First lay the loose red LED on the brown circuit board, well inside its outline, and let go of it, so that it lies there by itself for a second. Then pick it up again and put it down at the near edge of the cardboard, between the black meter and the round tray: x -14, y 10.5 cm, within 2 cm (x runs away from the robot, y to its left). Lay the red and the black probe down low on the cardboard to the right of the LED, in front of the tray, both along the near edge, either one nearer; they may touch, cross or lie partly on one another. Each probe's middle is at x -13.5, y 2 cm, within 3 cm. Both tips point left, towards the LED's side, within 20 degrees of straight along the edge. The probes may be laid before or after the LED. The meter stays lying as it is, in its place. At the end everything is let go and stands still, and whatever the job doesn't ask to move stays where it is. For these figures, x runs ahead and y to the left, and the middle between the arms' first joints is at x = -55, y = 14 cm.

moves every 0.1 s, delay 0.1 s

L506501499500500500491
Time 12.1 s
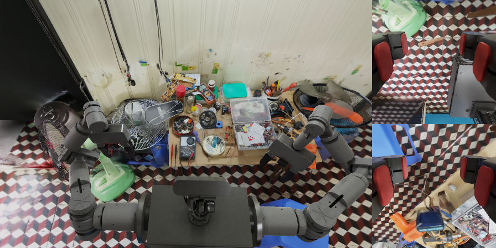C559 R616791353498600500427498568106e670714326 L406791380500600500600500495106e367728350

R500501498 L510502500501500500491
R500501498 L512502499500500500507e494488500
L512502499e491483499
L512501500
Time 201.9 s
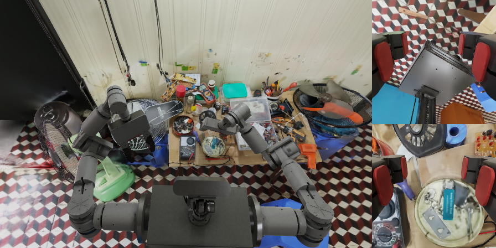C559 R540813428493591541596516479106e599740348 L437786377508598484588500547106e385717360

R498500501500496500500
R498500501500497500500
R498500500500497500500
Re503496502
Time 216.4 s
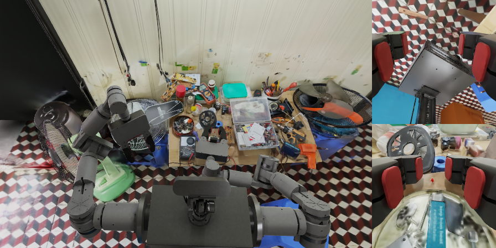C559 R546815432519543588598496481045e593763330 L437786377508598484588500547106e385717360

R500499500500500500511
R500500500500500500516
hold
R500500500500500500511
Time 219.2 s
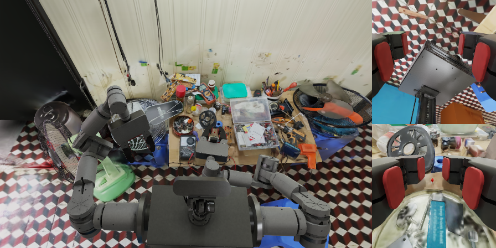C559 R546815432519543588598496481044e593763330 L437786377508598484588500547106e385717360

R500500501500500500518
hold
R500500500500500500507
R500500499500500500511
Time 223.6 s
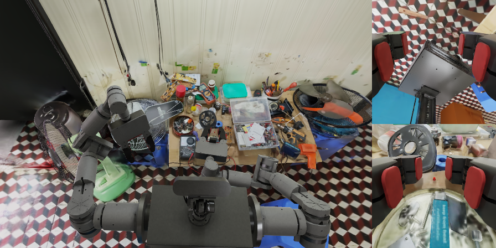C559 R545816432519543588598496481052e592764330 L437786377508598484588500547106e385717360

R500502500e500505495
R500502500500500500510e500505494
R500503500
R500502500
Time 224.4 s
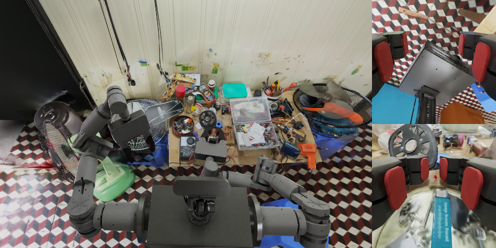C559 R544817432519543588598496481041e592765328 L437786377508598484588500547106e385717360

R500503500500500500506
R500503500
R500502500501500500513
R500502500
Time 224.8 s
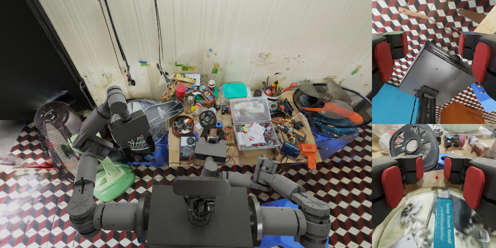C559 R544817433518542589598496481049e592765328 L437786377508598484588500547106e385717360

R500502500
R500503500499500500512
R500503499e499505494
R500503499500500500506e499506493
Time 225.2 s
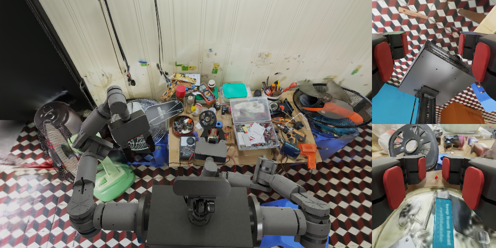C559 R544818433518542589598496482045e592766327 L437786377508598484588500547106e385717360

R501504500500500500506
R500500500
R500500500500500500508
R499501500
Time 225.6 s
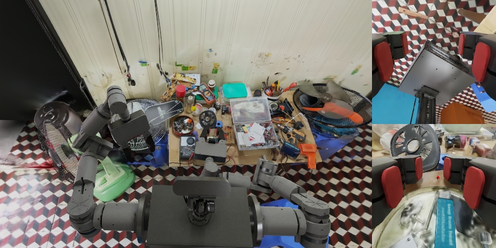C559 R544818433518541589598495482045e592767326 L437786377508598484588500547106e385717360

R499500500500500500506
R500499499
R500499499
R500500499500500500510
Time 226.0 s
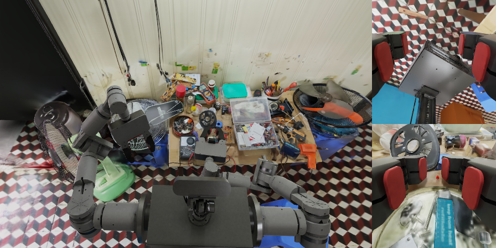C559 R543818433518542589598495483045e592767326 L437786377508598484588500547106e385717360

hold
hold
R501500500500500500511
hold
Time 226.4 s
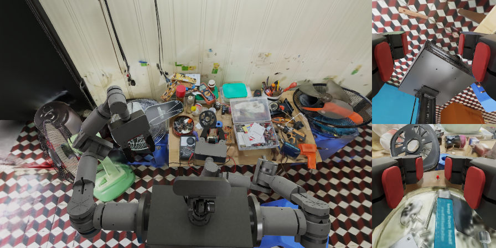C559 R544818433518542589598495482051e592767326 L437786377508598484588500547106e385717360

hold
R500500500500500500512
hold
hold
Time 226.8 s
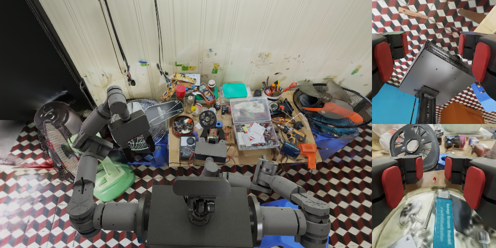C559 R544818433518542589598495482041e592767326 L437786377508598484588500547106e385717360

R500500500500500500516
R500500500500500500505
hold
R499500500500500500512
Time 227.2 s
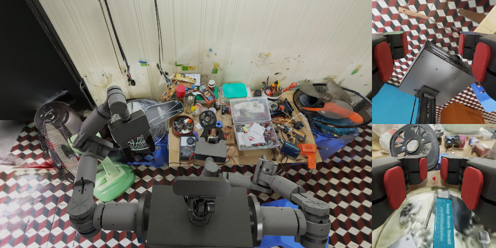C559 R544818433518542589598495482041e592767326 L437786377508598484588500547106e385717360

R500500500500500500506
hold
R499500500500500500512
R500500501500500500507
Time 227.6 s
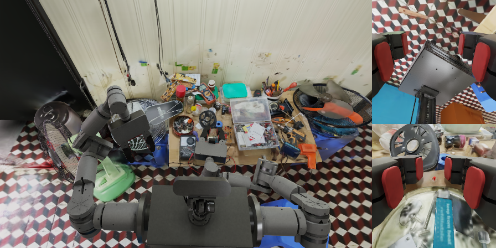C559 R544818433518542589598495482051e592767326 L437786377508598484588500547106e385717360

hold
R500500500500500500512
hold
hold
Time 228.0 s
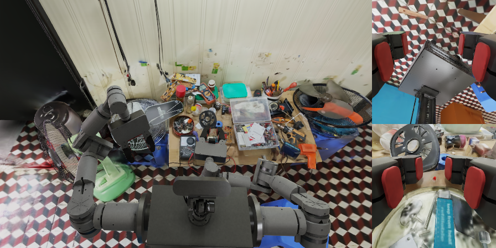C559 R544818433518542589598495483044e592767326 L437786377508598484588500547106e385717360

R500500500500500500512
R500500500500500500508
hold
R500500500500500500506
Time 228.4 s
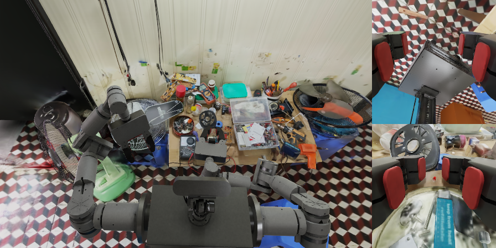C559 R544818433518542589598495483038e592767326 L437786377508598484588500547106e385717360

R500500500500500500518
hold
R500500500500500500505
R500500500500500500514
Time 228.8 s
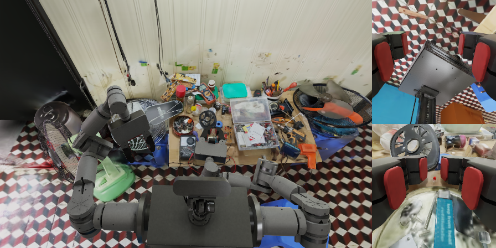C559 R544818433518542589598495483044e592767326 L437786377508598484588500547106e385717360

hold
R500500500500500500507
R500500500500500500513
hold
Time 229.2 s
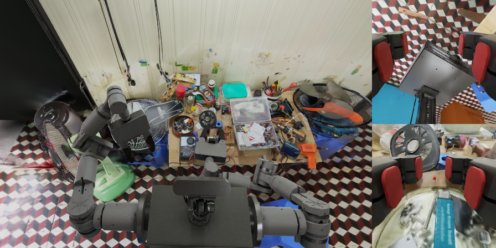C559 R544818433518542589598495483050e592767326 L437786377508598484588500547106e385717360

R500500500500500500506
R500500500500500500517
hold
R500500500500500500506
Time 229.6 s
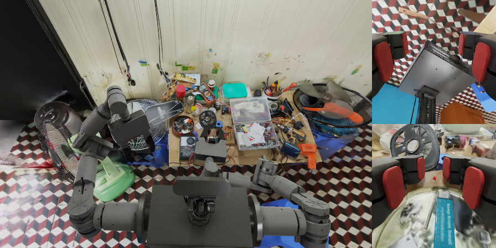C559 R544818433518542589598495483040e592767326 L437786377508598484588500547106e385717360

R500500500500500500516
hold
R500500500500500500505
R500500500500500500515
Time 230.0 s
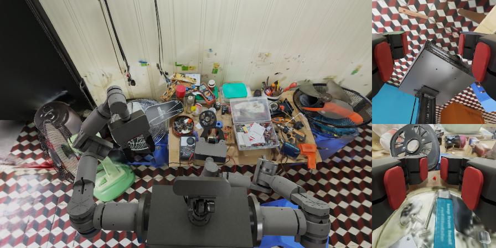C559 R544818433518542589598495483043e592767326 L437786377508598484588500547106e385717360

hold
hold
R500500500500500500515
hold
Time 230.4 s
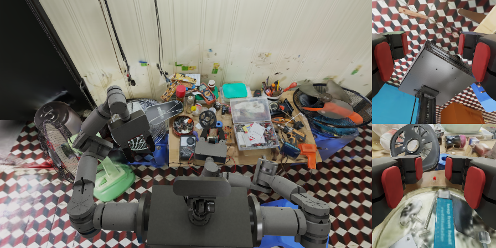C559 R544818433518542589598495483052e592767326 L437786377508598484588500547106e385717360

hold
R500500500500500500514
R500500500500500500505
hold
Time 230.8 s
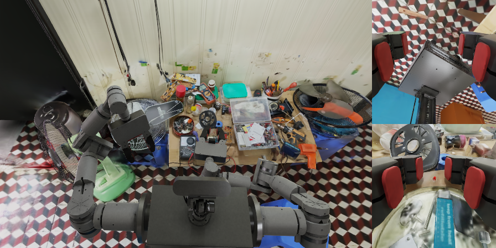C559 R544818433518542589598495483043e592767326 L437786377508598484588500547106e385717360

R500500500500500500512
R500501500500500500508
hold
R500500500500500500510
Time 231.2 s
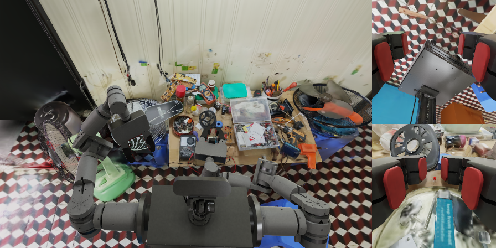C559 R543818433518542589598495483042e592767326 L437786377508598484588500547106e385717360

R500500500500500500506
hold
R500500500500500500512
R500500500500500500506
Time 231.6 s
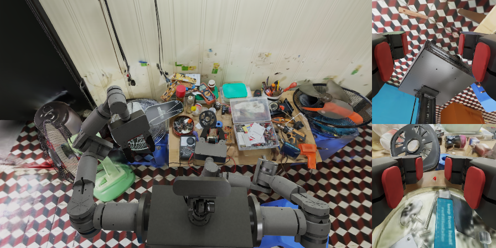C559 R543818433518542589598495483052e592767326 L437786377508598484588500547106e385717360

hold
R500500500500500500512
R500500500500500500508
hold
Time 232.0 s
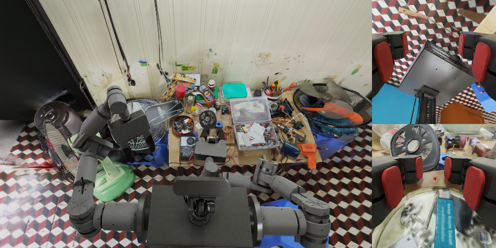C559 R543818433518542589598495483044e592767326 L437786377508598484588500547106e385717360

R500500500500500500510
R500500500500500500505
hold
R500500500500500500512
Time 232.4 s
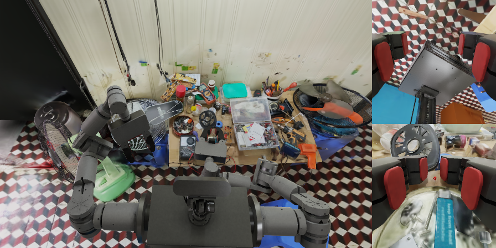C559 R543818433518542589598495483043e592767326 L437786377508598484588500547106e385717360

R500500500500500500505
hold
R500500500500500500510
R500500500500500500506
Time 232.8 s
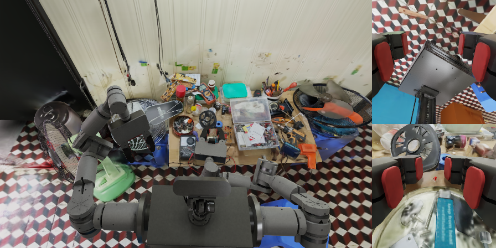C559 R543818433518542589598495483051e592767326 L437786377508598484588500547106e385717360

hold
R501500500500500500511
hold
hold
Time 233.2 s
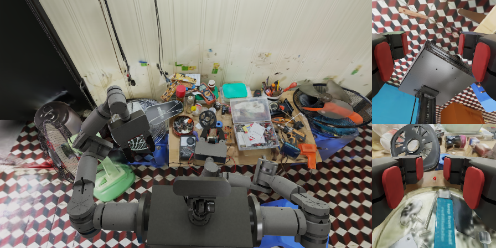C559 R543818433518542589598495483041e592767326 L437786377508598484588500547106e385717360

R500500500500500500510
hold
R500500500500500500505
R500500500500501500512
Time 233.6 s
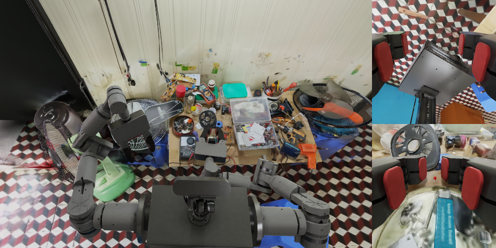C559 R543818433518542589598495483045e592767326 L437786377508598484588500547106e385717360

hold
R500500500500500500505
R500500500500500500509
hold
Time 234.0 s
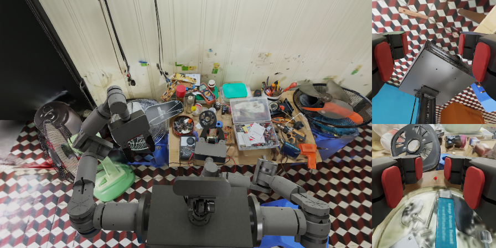C559 R543818433518542589598495482044e592767326 L437786377508598484588500547106e385717360

R500500500500500500511
hold
hold
R500499500500500500514
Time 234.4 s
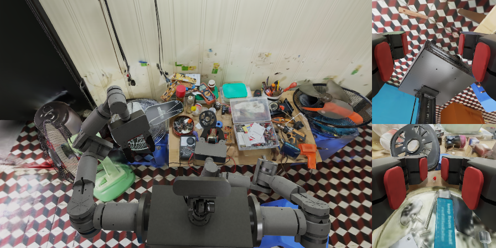C559 R543818433518542589598495483036e592767326 L437786377508598484588500547106e385717360

hold
hold
R500500500500500500513
R500500499500502500505
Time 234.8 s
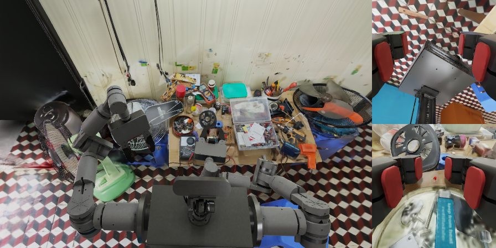C559 R543818433518542589598495482050e591767326 L437786377508598484588500547106e385717360

R500499498500504500508
R501499498500504501506
R499499498500504501500
R500499498500504500500
